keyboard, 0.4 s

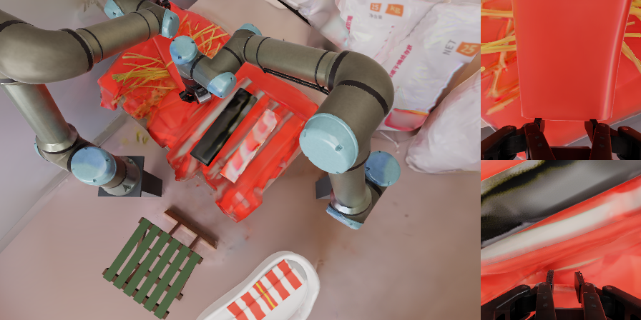R -152 989 458, 1 100 -1, -87 0 -49, 30. L -337 992 789, -8 98 16, -87 1 -50, 55. Camera 1084, 0 98 22, 100 0 0

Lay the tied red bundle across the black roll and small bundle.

R> d47 r20 s45 q3 L> d31 r19 s54 q3 x1
